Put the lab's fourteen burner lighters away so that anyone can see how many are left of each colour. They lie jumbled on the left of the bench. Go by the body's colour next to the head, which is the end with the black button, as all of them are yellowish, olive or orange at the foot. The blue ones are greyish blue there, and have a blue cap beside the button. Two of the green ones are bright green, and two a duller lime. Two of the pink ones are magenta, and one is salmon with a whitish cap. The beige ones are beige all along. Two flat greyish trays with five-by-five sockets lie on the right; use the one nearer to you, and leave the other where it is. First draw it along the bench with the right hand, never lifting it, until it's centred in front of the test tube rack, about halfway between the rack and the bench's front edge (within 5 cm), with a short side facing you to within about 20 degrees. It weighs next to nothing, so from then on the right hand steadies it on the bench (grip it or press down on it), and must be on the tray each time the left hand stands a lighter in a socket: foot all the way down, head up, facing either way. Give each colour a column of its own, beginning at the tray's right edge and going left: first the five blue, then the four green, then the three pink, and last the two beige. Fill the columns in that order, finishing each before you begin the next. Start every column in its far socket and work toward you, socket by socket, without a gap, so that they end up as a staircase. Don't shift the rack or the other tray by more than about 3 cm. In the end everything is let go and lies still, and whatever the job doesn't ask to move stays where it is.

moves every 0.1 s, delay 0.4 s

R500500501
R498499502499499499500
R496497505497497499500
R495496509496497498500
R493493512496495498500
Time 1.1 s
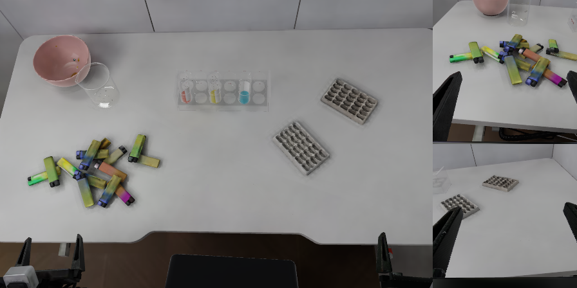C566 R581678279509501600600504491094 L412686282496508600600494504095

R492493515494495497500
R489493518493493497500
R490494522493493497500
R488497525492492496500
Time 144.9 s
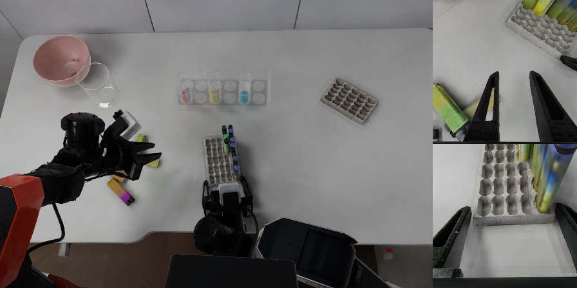C566 R496715319490536593599501510077 L456695331571558541561478424026

L465496498492487504500
L473496500494489503500
L471497500494489503500
L466499498491487504500
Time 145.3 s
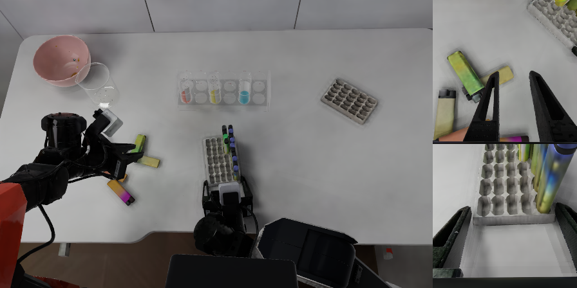C566 R496715319490536593599501510077 L447694330563565543571474434026

L472499499494489503500
L471499500494489503500
L465502497491487504500
L471501499493490503500
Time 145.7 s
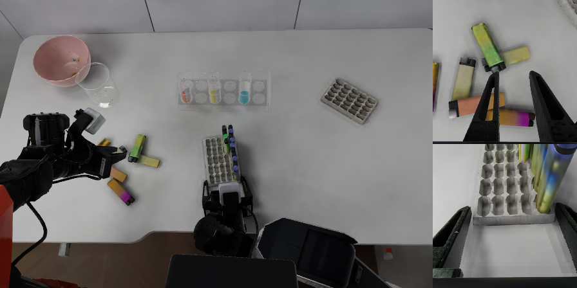C566 R496715319490536593599501510077 L435695329552574543582472450026

L470503498493489502500
L465506497490487503500
L470506498492489502500
L469507498492489502500
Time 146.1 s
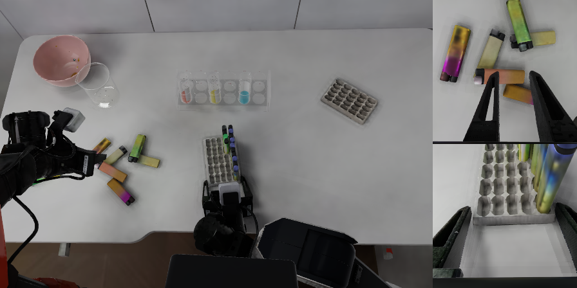C566 R496715319490536593599501510077 L425695328543580543589472464026

L464509496490488503500
L468507497491489502500
L468508497491489501500
L464510495489488501500
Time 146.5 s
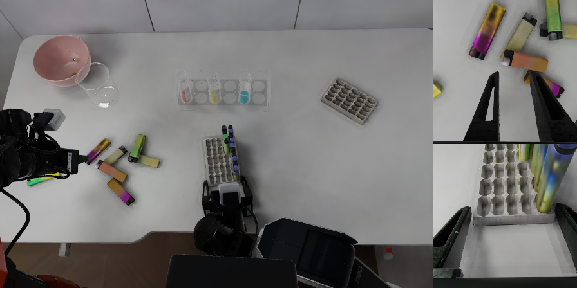C566 R496715319490536593599501510077 L414697327534586539594472479026

L468510496491489501500
L467512496490489501500
L465512495488488501500
L471510497491490500500
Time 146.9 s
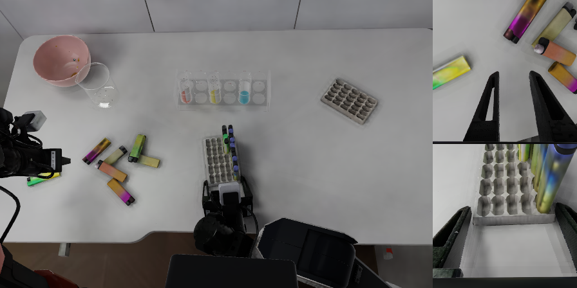C566 R496715319490536593599501510077 L402699326526591532596474496026

L474512497491492499500
L475512496490492499500
L476511497491492499500
L485509497494495499500
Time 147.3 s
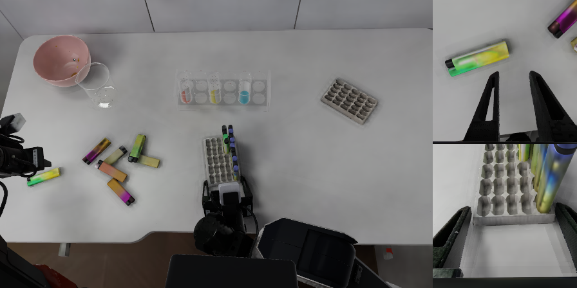C566 R496715319490536593599501510077 L391702324521595524596476512026

L488508498494496499500
L489507498493496499500
L489508499494497499500
L491508498495497498500
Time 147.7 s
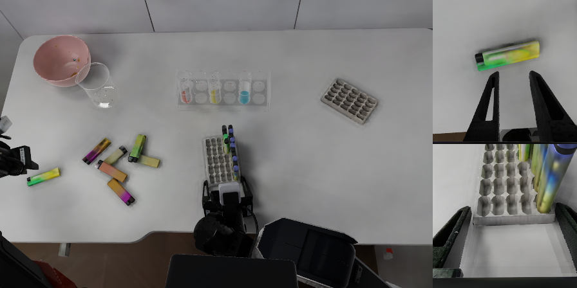C566 R496715319490536593599501510077 L383705323519597516595477522026

L492507498495497498500
L494504499492475497500
L497503500490453496500
L498501499489447496500
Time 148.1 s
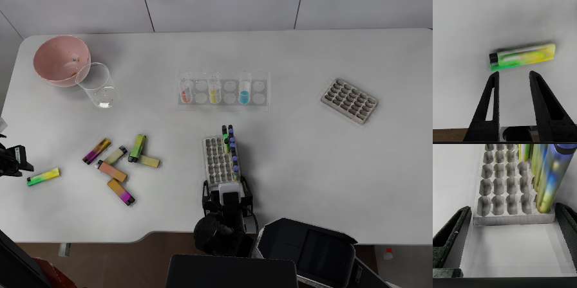C566 R496715319490536593599501510077 L380707323520598509594478527026

L498500499490447496500
L499500499490447496500
L499500499490447496500
L499499499490448496500
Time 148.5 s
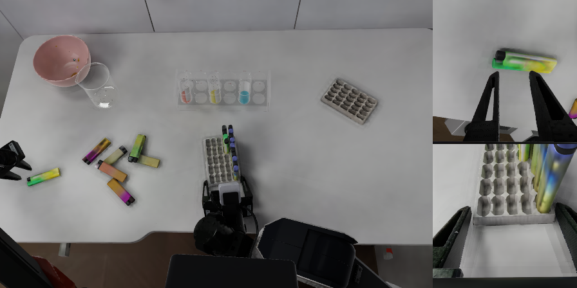C566 R496715319490536593599501510077 L379708323521598508564481575026

L499499499490447496500
L499502499494470498500
L499505499499493500500
L499507500
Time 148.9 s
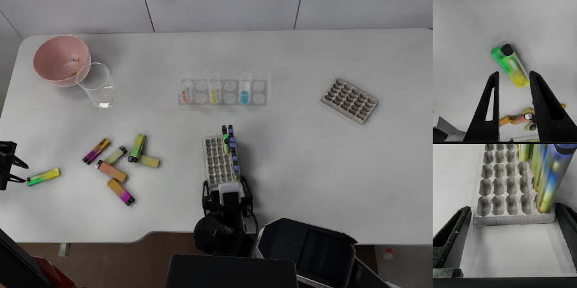C566 R496715319490536593599501510077 L378709323521598507489495599026

L500504499
hold
hold
hold
